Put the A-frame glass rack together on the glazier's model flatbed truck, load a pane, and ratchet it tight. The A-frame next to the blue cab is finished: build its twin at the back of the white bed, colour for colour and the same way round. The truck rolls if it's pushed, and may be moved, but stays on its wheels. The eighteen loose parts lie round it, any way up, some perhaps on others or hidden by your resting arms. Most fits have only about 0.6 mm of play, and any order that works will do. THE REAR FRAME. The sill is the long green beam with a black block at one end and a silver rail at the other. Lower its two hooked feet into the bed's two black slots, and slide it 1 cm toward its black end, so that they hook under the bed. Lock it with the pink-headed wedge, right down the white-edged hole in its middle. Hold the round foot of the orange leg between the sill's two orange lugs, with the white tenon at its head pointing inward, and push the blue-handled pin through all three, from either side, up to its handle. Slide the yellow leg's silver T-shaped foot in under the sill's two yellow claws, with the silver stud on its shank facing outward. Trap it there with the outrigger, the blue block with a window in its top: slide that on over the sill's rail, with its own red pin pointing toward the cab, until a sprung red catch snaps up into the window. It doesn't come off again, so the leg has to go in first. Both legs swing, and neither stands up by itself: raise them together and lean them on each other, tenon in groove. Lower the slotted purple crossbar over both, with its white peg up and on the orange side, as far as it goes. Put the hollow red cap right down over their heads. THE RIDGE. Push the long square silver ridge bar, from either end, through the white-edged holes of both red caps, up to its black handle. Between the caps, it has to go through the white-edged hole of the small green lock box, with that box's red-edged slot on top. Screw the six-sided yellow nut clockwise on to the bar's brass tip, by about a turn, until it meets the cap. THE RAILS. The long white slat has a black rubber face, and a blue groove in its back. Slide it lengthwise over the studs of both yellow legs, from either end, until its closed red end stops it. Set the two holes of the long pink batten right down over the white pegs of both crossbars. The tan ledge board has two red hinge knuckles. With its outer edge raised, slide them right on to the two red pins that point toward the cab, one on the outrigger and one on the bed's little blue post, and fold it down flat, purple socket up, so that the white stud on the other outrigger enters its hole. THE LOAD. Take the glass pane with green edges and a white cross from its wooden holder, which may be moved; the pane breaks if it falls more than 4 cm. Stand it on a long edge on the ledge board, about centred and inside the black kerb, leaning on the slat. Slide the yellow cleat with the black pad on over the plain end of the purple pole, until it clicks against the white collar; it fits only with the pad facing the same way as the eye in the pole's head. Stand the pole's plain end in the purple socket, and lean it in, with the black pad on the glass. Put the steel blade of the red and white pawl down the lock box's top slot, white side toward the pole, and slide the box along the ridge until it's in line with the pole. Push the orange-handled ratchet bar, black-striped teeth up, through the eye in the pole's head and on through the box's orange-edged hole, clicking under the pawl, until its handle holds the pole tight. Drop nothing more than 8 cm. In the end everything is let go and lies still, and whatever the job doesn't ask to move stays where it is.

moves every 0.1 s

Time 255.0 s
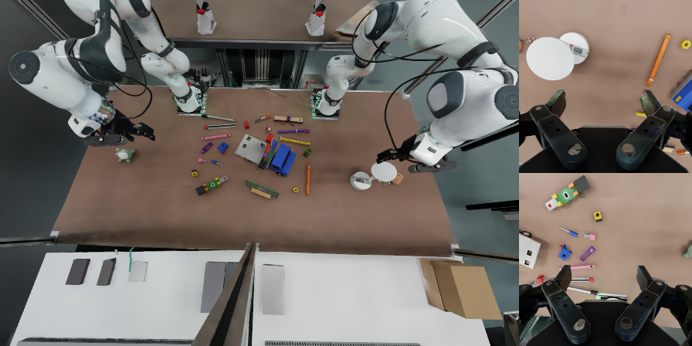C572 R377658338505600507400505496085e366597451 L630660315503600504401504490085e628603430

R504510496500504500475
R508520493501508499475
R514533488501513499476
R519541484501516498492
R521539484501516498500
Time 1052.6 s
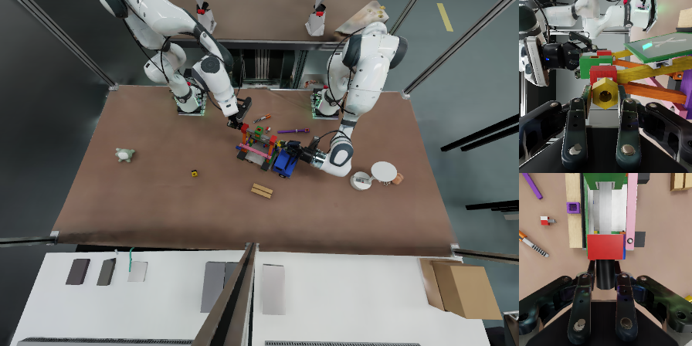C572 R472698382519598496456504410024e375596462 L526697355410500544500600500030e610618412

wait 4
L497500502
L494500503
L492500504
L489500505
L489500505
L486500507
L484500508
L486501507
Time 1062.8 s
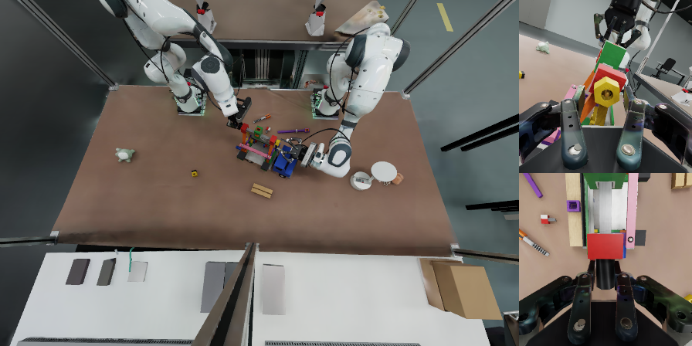C572 R471699382518598496456505410024e375596462 L525697355410500544541460582045e613618411

R502499499
hold
hold
hold
hold
hold
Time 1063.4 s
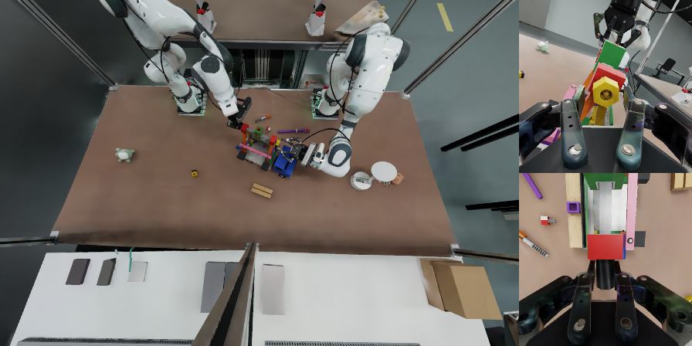C572 R472698382519598496456504410024e375596462 L525697356410500544541460582045e613618411

hold
hold
hold
L499501499519499491500
L499501499539499481500
L499501499553499474500
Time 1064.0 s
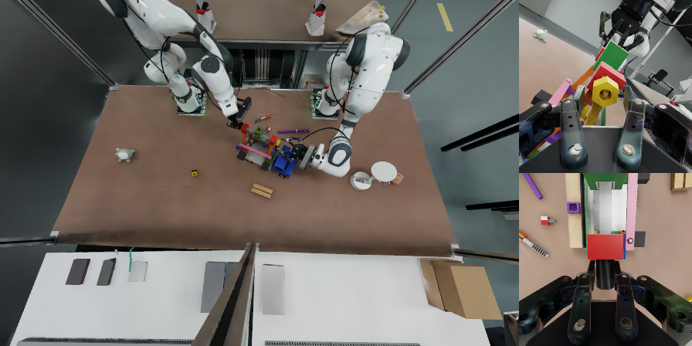C572 R472698382519598496456504410024e375596462 L525697356410500544534437570045e613618411

L499500499559500472500
L499500499562500471500
L499500500563500470500
L500500500564500470500
L500500500564500471500
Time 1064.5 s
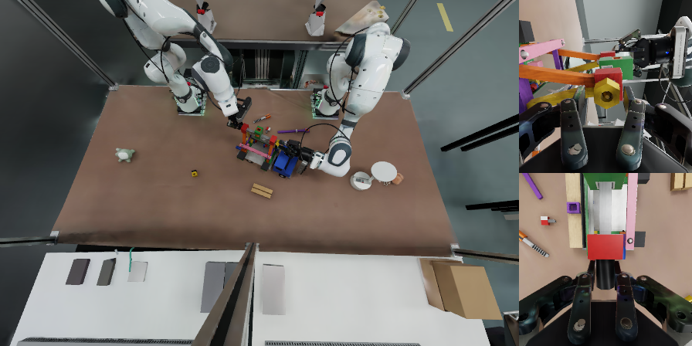C572 R472698382519598496456504410024e375596462 L525697356410501543497400498045e612618411

L500499500564500471500
L501498501564500472500
L501498501565500472500
L500497501565500472500
L500497501565500472500
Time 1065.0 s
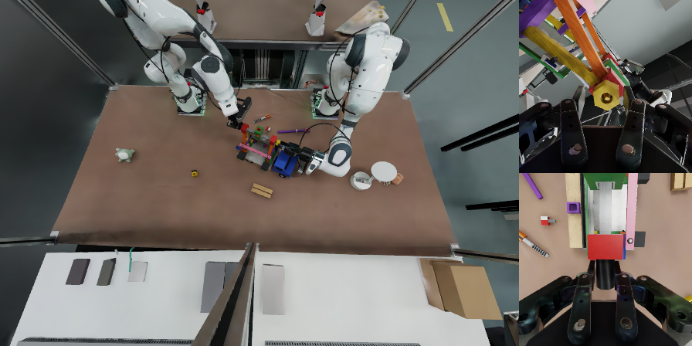C572 R472698382519598496456504410024e375596462 L525698356410503543463444426045e612618411

L500497501565499472500
L499497501565499472500
L499496500565499472500
L499495500565498473500
L499494499565498473500
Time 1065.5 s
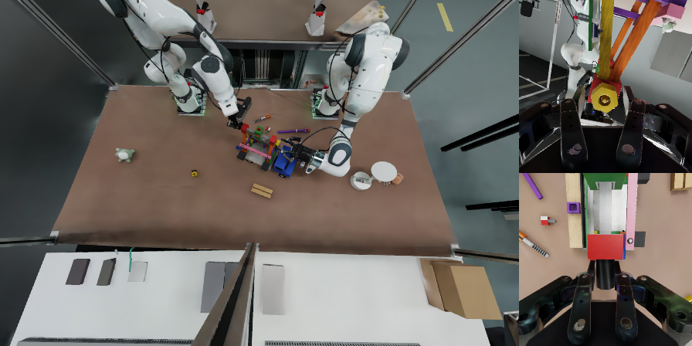C572 R472698382519598496456504410024e375596462 L525699356411504545458526413045e612618412

L499494499565498473500
L498494499565498473500
L498494499565497472500
L498494499565497472500
L498494498545498482500
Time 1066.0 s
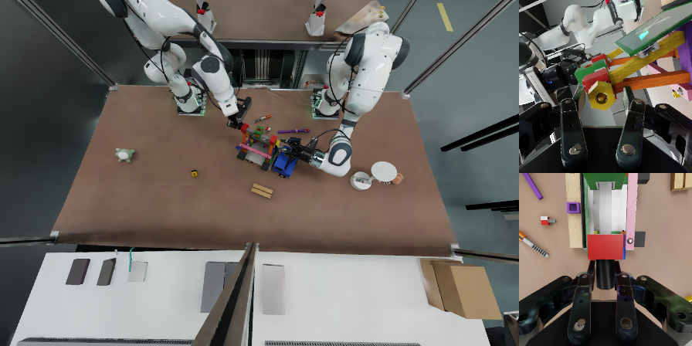C572 R472698382519598496456504410024e375596462 L525698357411503545487594468045e612617412

L498495498526498491500
L497496498512498498500
L497496498506498501500
L497496497504498502500
L497495497503498502500
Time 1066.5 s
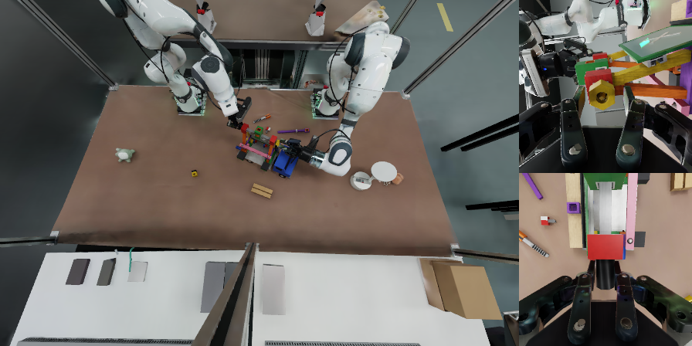C572 R472698382519598496456504410024e375596462 L525698356410502545497599488045e612617412

L498496498
L499497499
hold
hold
hold
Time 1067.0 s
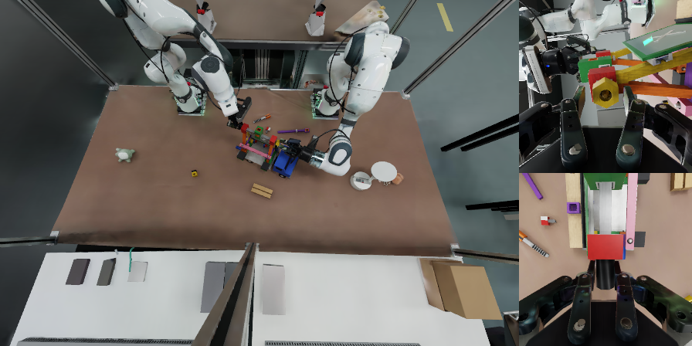C572 R472698382519598496456504410024e375596462 L525697356410501544496599489045e612617412

hold
hold
L500501499500500500460
L500501499500500500460
L500501499500500500460
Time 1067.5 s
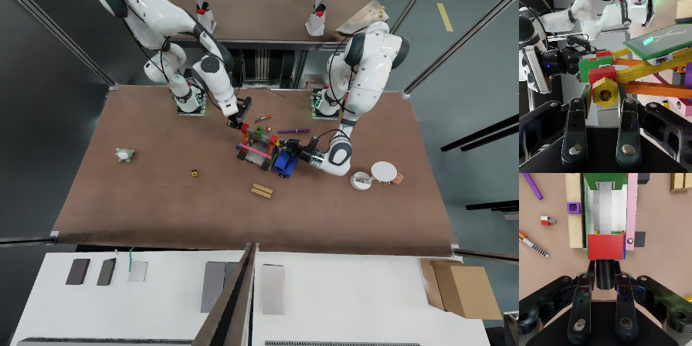C572 R472698382519598496456504410024e375596462 L525697356410501544495599490030e612617412

L499501499500500500470
L499501500500500500471
L499501500500500500471
hold
L497501500
L498501500
L498501500
L498501500
L498501500
L498501500
L498501500
L498501500
L498501500
L498501500
L498501500
L498501500
L498501500
hold
L498500500492500504490
L498500500484500507490
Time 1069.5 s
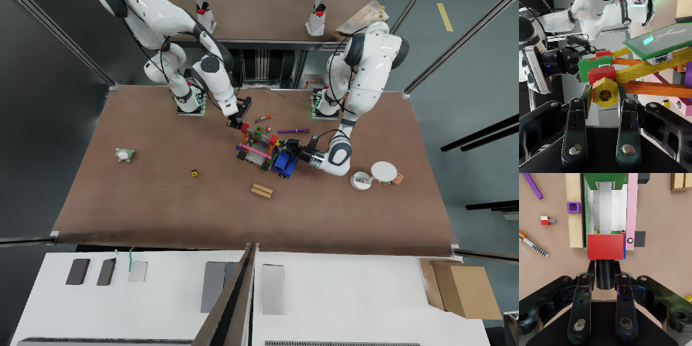C572 R472698382519598496456504410024e375596462 L525697356410500544494599487030e611617412

L498501500478500511490
L498501500475500512490
L499501500474500512490
L499501500473500513490
L499501500473501513490
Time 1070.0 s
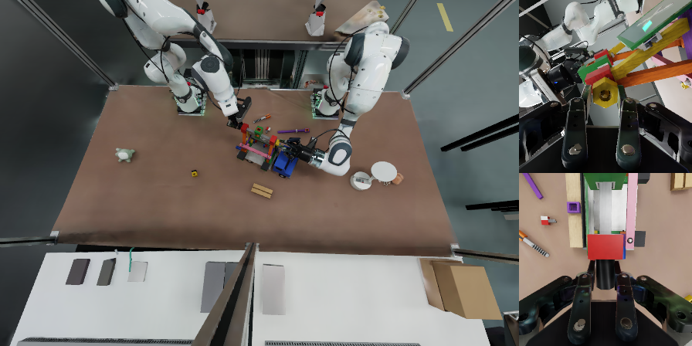C572 R472698382519598496456504410024e375596462 L525697356410500543482590461030e611617412

L499501500473501513490
L499501500473501513490
L499501500473501513490
L499501500473501513490
L499501500473501513490
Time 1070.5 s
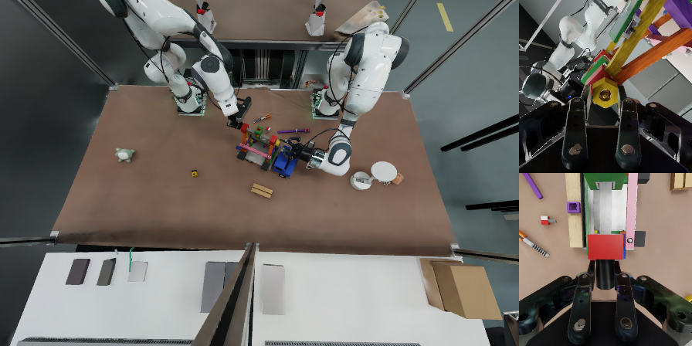C572 R471698382519598496456504410024e375596462 L524697356410500543468566432030e611617412

L500501500473501513490
L500501500473501513490
L500501500473501513490
L500501500473501513490
L500501500473501513490
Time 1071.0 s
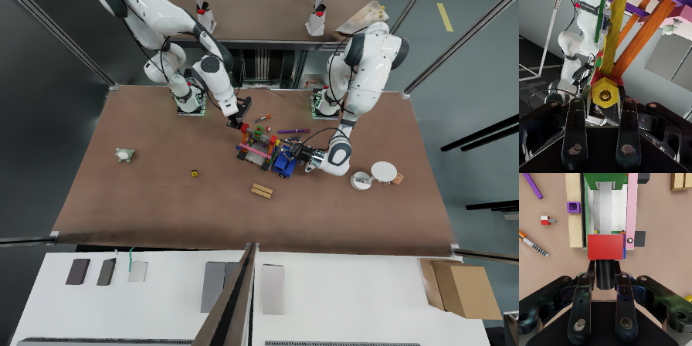C572 R471698382519598496456504410024e375596462 L524697356410500543460536416030e611617412

L500501500473501513490
L500501499473501512490
L500501499472501512490
L500501499472501512490
L501501499472501512490
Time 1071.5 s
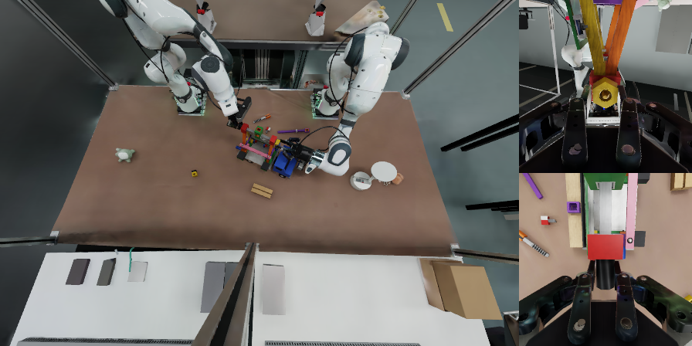C572 R471698382519598496456504410024e375596462 L524697356409500542458504410030e612618412

L501501499472501512490
L501501499472502512490
L501501499472502512490
L501501499472502512490
L501501499472502512490
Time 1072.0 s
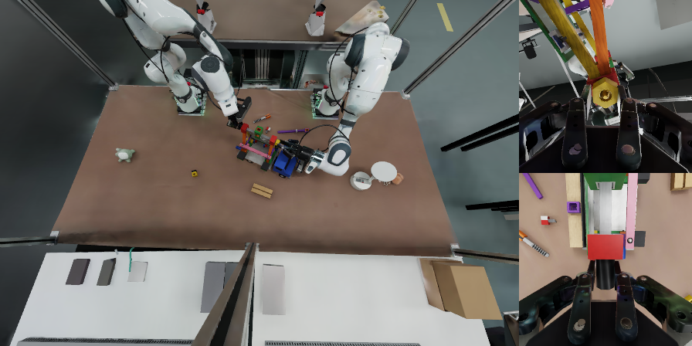C572 R471698382519598496456504410024e375596462 L524697356409499542461465415030e612618412

L501501499472502512490
L501501499471502511490
L501501499471502511490
L502501499471502511490
L502501499471502511490
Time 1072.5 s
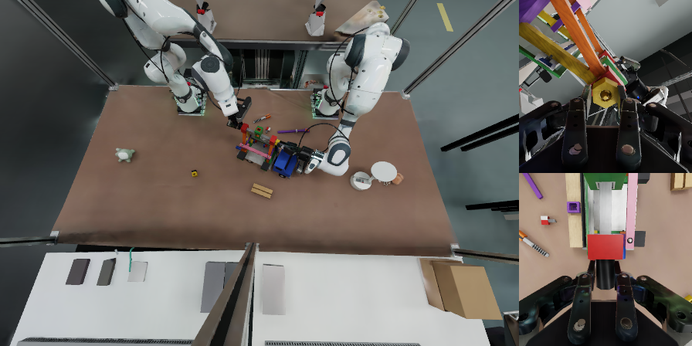C572 R471698382519598496456504410024e375596462 L524697356409498542470433432030e612618411

L502501499471502511490
L502501499471502511490
L502501499471502511490
L502501499471502511490
L502501499471502511490
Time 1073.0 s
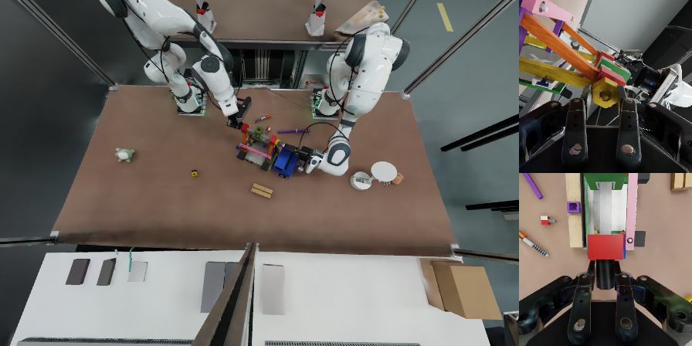C572 R471698382519598496456504410024e375596462 L524697356409498542483411458030e612618411

L502501499471502511490
L502501499471502511490
L502501498471502511490
L503501498471502511490
L503501498471502511490
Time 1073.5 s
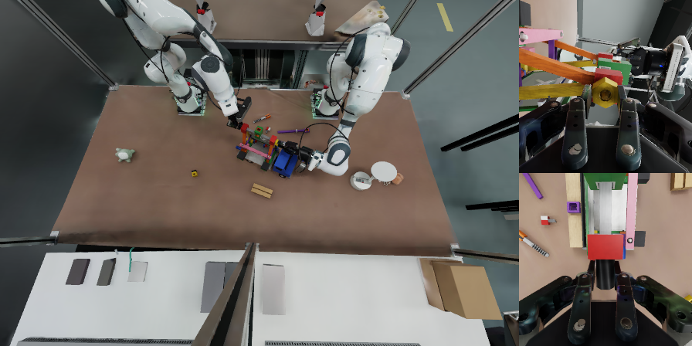C572 R471698382519598496456504410024e375596462 L524697356409498542497401489030e613618411

L503501498471502511490
L503501498471502511490
L503501498471502510490
L503501498471502510490
L503501498471502510490
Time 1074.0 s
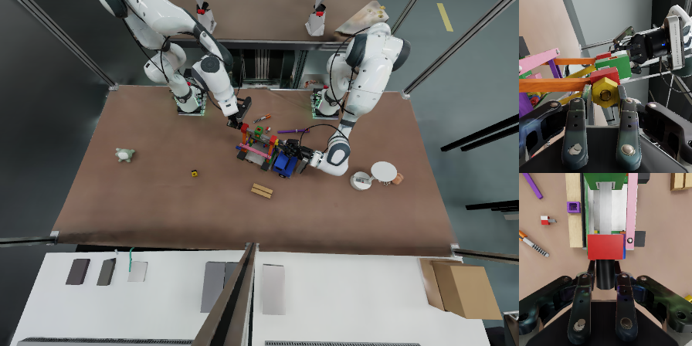C572 R471698382519598496456504410024e375596462 L523697356409498542513403522030e613618411

L503501498471502511490
L503501498471502511490
L503501498471502511490
L503501498471502511490
L504501498471502511490
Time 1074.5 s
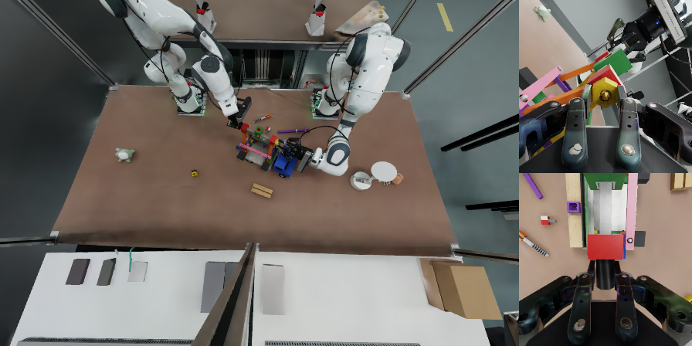C572 R471698382519598496456504410024e375596462 L523697357409497542526419552030e613618411

L504501498471502511490
L504501498471502510490
L504501498471502510490
L504501497471502510490
L504501497471501511490
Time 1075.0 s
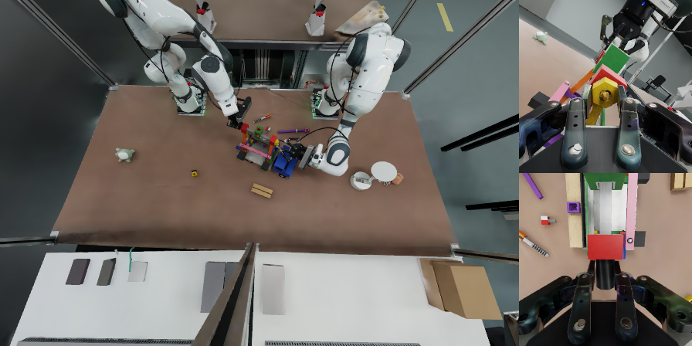C572 R472698382519598496456504410024e375596462 L523697357410498543536441573030e613618411

L504501497471501511490
L504501498471501511490
L504501498471501511490
L504501497471501511490
L504501497471501511490
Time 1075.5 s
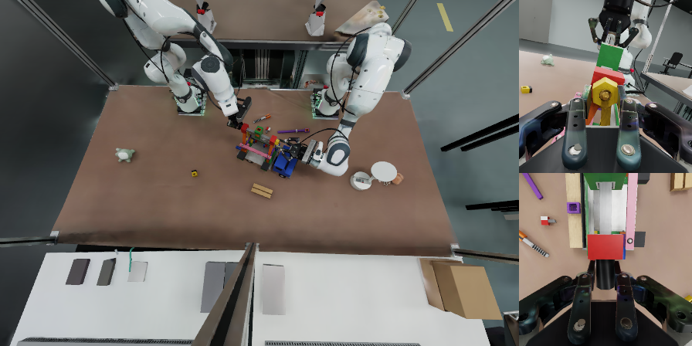C572 R472698382519598496456504410024e375596462 L523697357410497543543478588030e614618411

L504501497471501511490
L504501497471501511490
L504501497471501510490
L504501498471501510490
L504501498478501507490
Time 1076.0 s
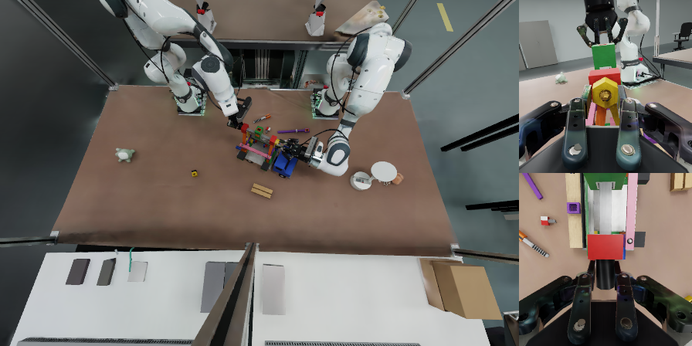C572 R472698382519598496456504410024e375596462 L523697357410497543543513589030e614618411

L504501497486501503490
L504501497491501501490
L504501497494501500490
L504501497495501499490
L504501497495501499490
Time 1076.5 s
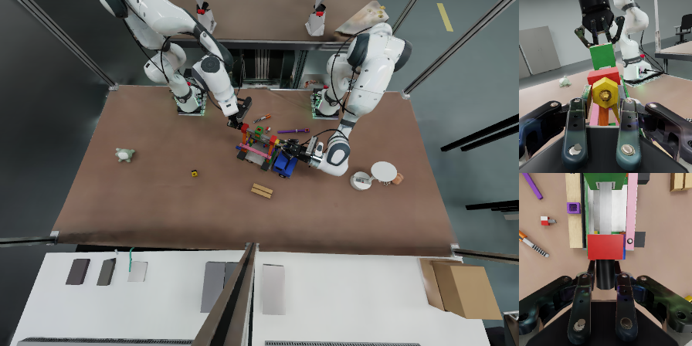C572 R472698382519598496456504410024e375596462 L523697357410497543542519589030e614618411

L504501497495501499490
L504501497495501499490
L502501498495501499490
L500501499495501499490
L500501499495501499490
L500501499495501499490
L500501499495501499490
L500501499495501499490
L500501499495501499515
L500501499495501499515
L500501499495501499515
L501501499495501499510
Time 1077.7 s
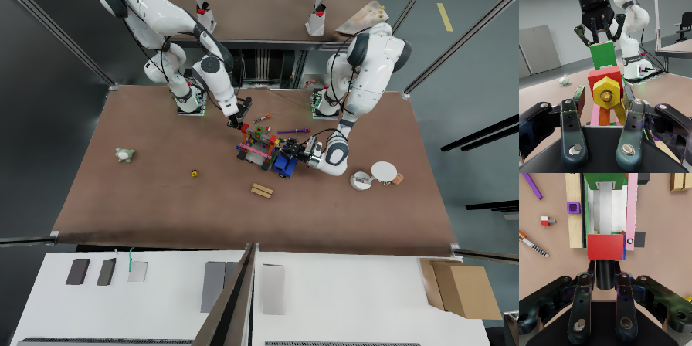C572 R472698382519598496456504410024e375596462 L521697357410499543542520588045e614618411

L506499499496501500500
L510499498
L510499498
L506499500
L502498503
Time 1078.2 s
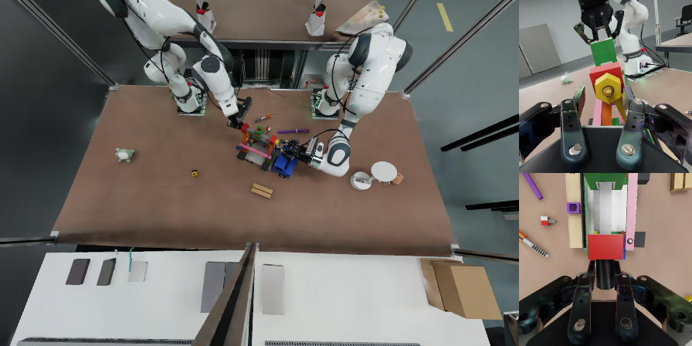C572 R472698382519598496456504410024e375596462 L524698355410501543542523588045e615618411

L499497504
L498497504
L499498503
L500499502
hold
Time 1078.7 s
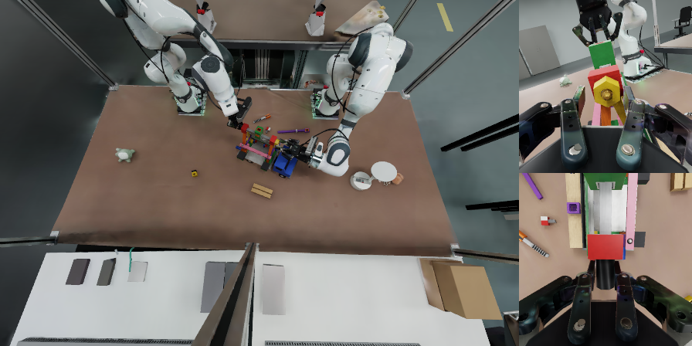C572 R472698382519598496456504410024e375596462 L523697356410500544543523587045e615618411

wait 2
L501500501520500490500
L501500501539500481500
L501500501554500474500
L501501500560500471500
L501502500563500469500
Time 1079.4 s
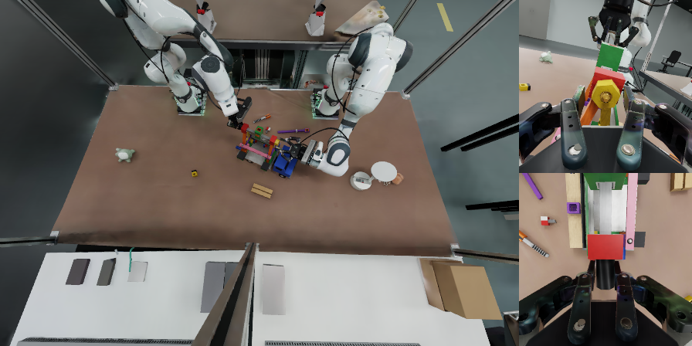C572 R472698382519598496456504410024e375596462 L523696356410499544541464584045e615618411

L500502500564500468500
L500503500564500468500
L500503500564500469500
L500502500564500469500
L500503500564500469500
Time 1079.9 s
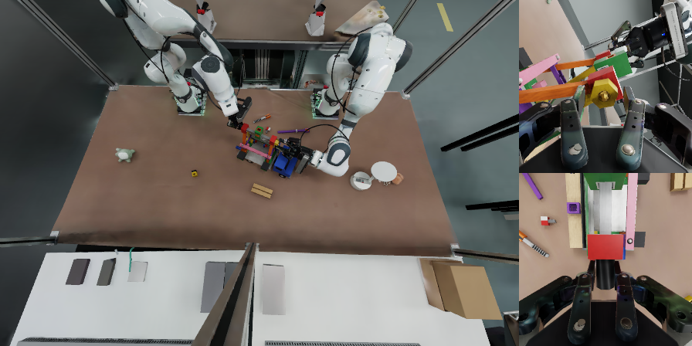C572 R472698382519598496456504410024e375596462 L523696356410499544512404524045e615618411

L500503500564500469500
L499503500564500469500
L499503500564500469500
L499503500564500469500
L499503499564500469500
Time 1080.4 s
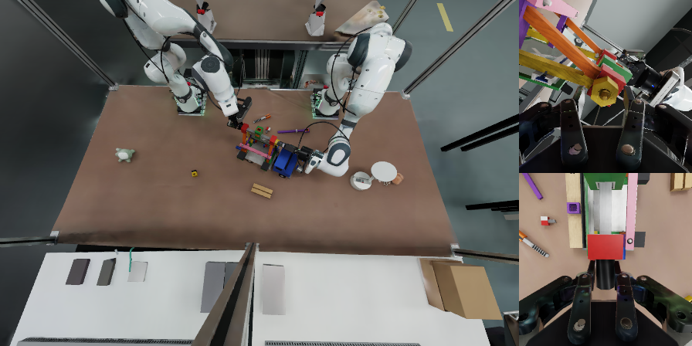C572 R472698382519598496456504410024e375596462 L523697357410500544473421445045e614618411

L499502499564499469500
L499502499565499469500
L499502498565499469500
L499501498565498470500
L498501498564498470500
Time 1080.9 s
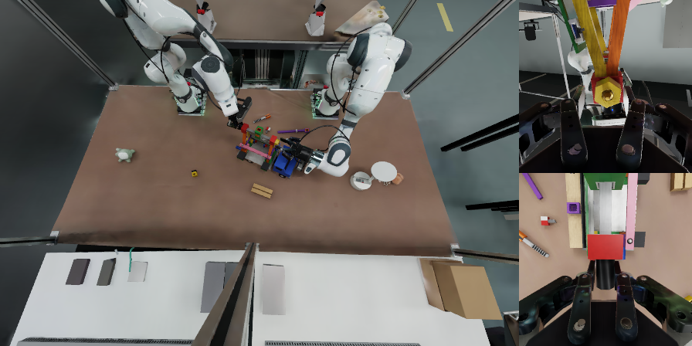C572 R472698382519598496456504410024e375596462 L524697357411501545455503411045e614618411

L498500498564498470500
L497500497565497470500
L497499497565497469500
L497499497565497469500
L497499497565497469500
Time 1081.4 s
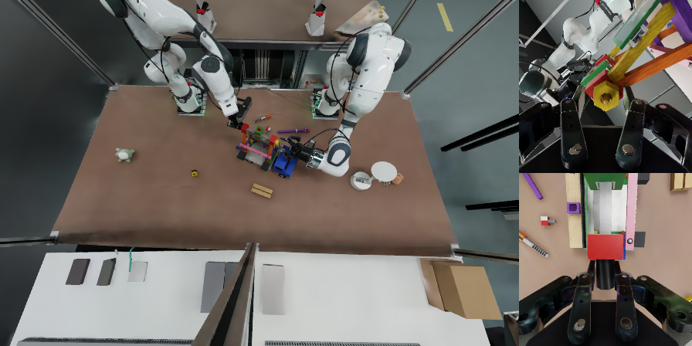C572 R472698382519598496456504410024e375596462 L524697358411502546475582449045e614618411

L496498496565496469500
L496498496565496469500
L496499496564496469500
L496499496545496479500
L496500496526496488500
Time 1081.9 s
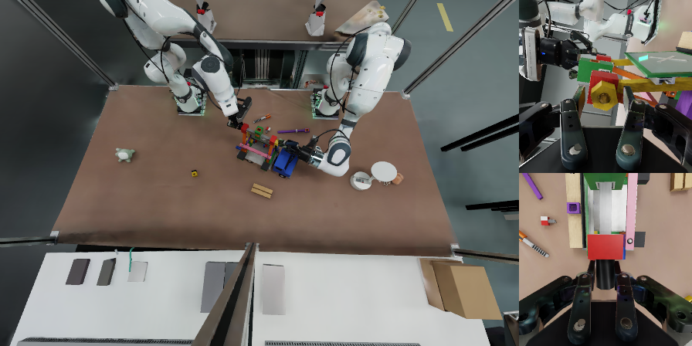C572 R472698382519598496456504410024e375596462 L524697358412501547510598518045e613618411

L496500495512496495500
L497500495507496497500
L497500495505496499500
L496500496504497499500
L497501497502497499500
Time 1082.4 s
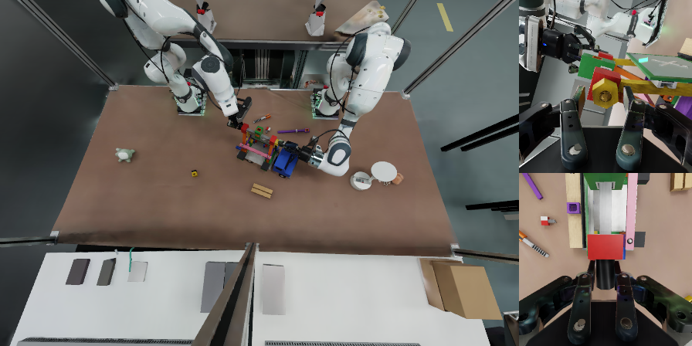C572 R472698382519598496456504410024e375596462 L524697357411500545513596525045e613617411

L497501498
L498501499
hold
hold
hold
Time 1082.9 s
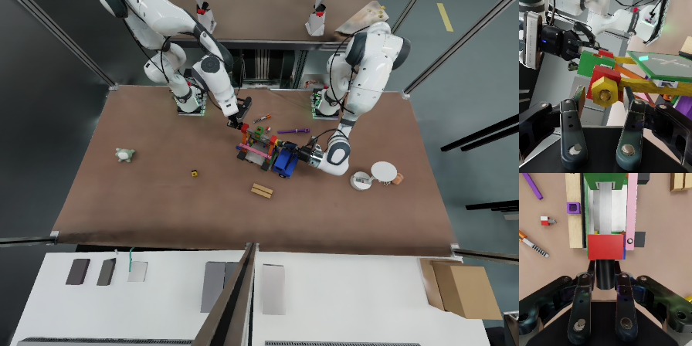C572 R472698382519598496456504410024e375596462 L523697357410500544513596526045e612617412

hold
hold
hold
L500501500500501500460
L500501500500501500460
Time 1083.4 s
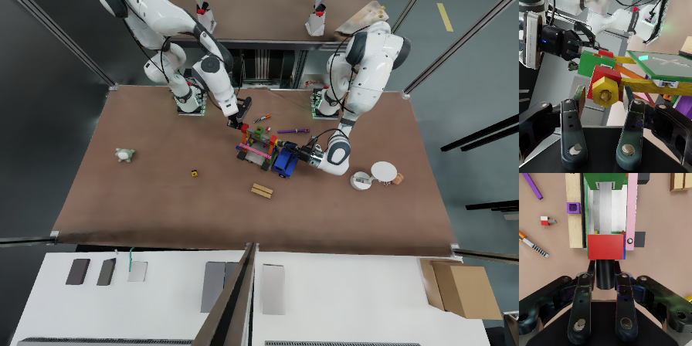C572 R472698382519598496456504410024e375596462 L523697357410501544513596526037e613617412

L500501500500501500460
L500501500500501500470
L500501499500501500470
L500501500500501500470
L499501500
L497501501
L497501501
L497501501
L497501501
L497501501
L497501501
L498501501
L498501501
L498501501
L498501501
L498501501493501504490
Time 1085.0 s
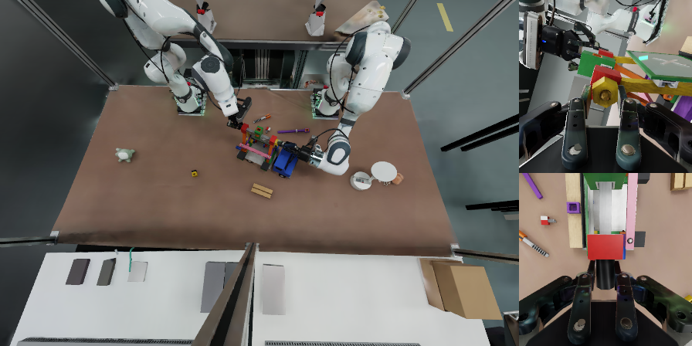C572 R472698382518598496456504410024e375596462 L523697357410501544513596525030e612617412

L498501501485501508490
L498501500478500511490
L499501500474500513490
L499501500473500514490
L500501500473500514490
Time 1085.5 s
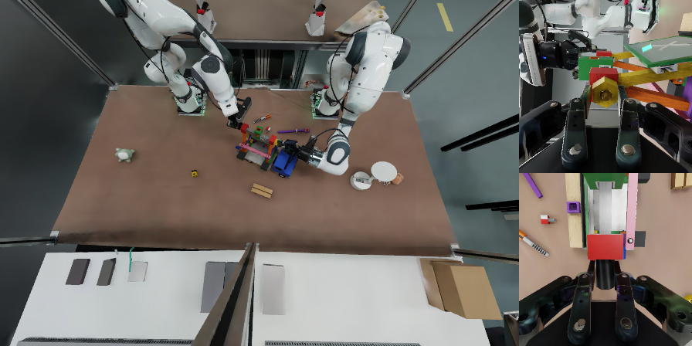C572 R471699382518598496456505410024e375596462 L523697357410501544501600500030e612617412

L500501500472500514490
L500501500472500514490
L500501500472500514490
L500500500500500500490
L500500500500500500490
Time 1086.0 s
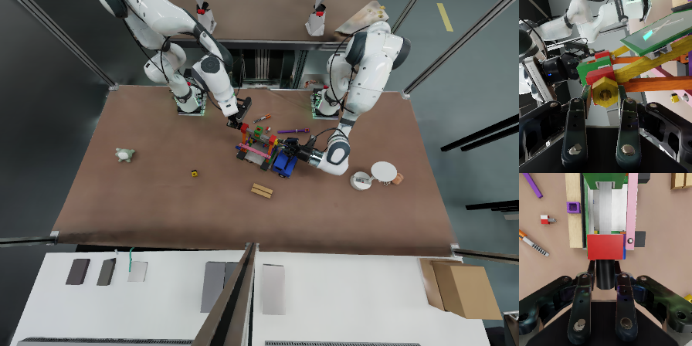C572 R471699382518598496456505410024e375596462 L523697357410501544490597478030e612617412

hold
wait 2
L500500500492500504490
L500500500484500508490
L500500500477500511490
L500500500500500500490
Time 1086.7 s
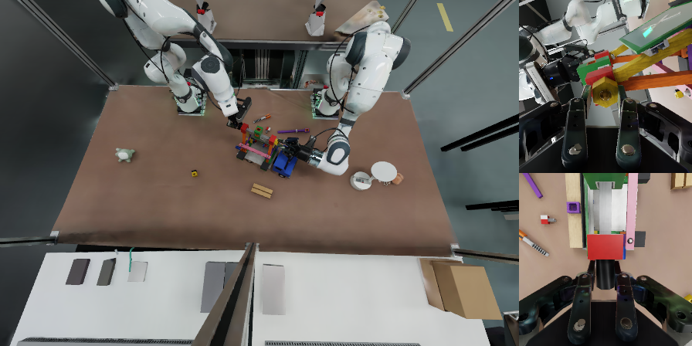C572 R471699382518598496456505410024e375596462 L523697357410501544487595471030e612617412

L500500500500500500490
hold
hold
hold
R502500499500499499516 L500500500499500500516
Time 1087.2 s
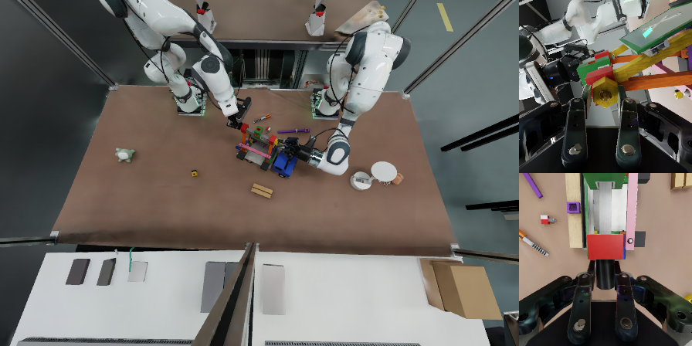C572 R471699382518598496456504410024e375596462 L523697357410501544487595472030e612617412

R502500499500499499516 L500500500499500500516
R502500499500499499516 L500500500499500500516
R500501501500499500509 L501500499499500500510
R497503504 L504501497
R497503505 L507501495
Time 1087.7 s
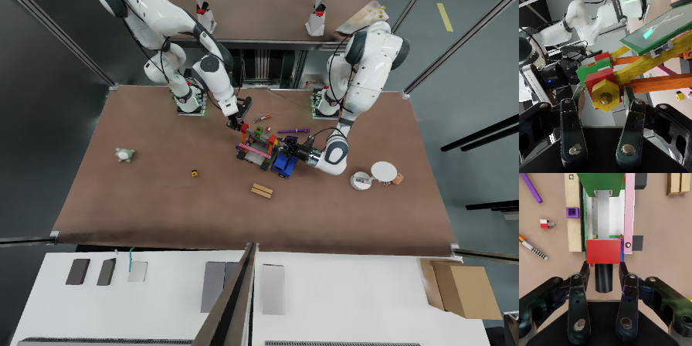C572 R472698381520598494456504410040e375596462 L521697358411501545487595471045e612617412

R497503505 L508500496
R497503505 L506500497
R497503504 L503500499
R498502503
R499500502 L498499502
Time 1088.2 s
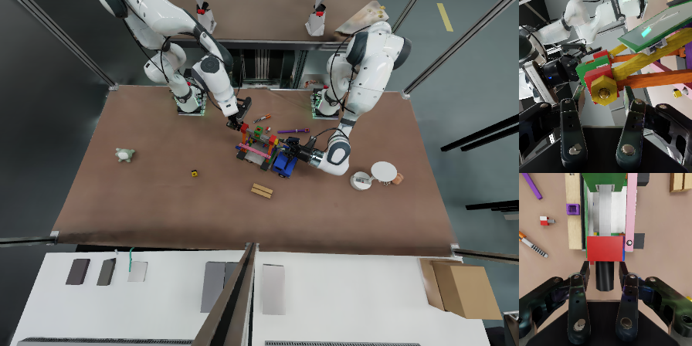C572 R472699381519598495457504410040e375596462 L523697356410502544488595471045e613617412

L498499502
hold
hold
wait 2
R498488501 L511500495
R496477501 L522499490
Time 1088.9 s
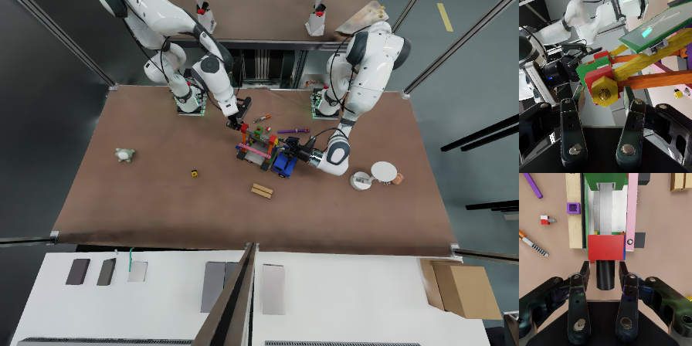C572 R471698382519598496457504410040e374596462 L523697357410502544488595471045e613617412

R483467497501502501500 L529490487495500500500
R471461491501504501500 L532480486490499499500
R460467484501507502500 L524474490486499498505
R454476480501509503500 L515469496484500496505
R453484479501510503500 L507468502483500495505
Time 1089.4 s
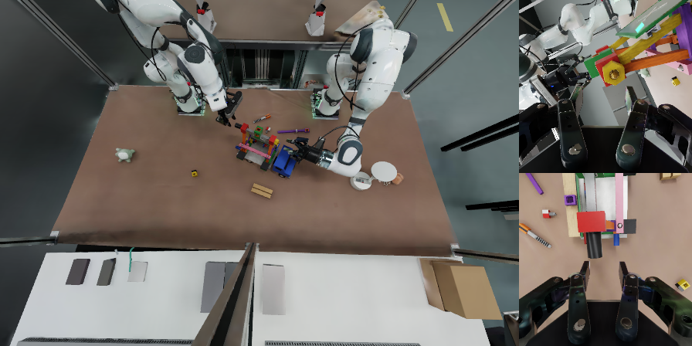C572 R460687380518598498452507413040e368595467 L532691351410508543488590458050e617614415

R452491478500510504500 L503471503482499495500
R451495478500511505500 L502474504482499494500
R450497479499511505500 L501477505482499494500
R449497480499511506500 L501478507482499494500
R448496480499512506500 L502478507482499494500
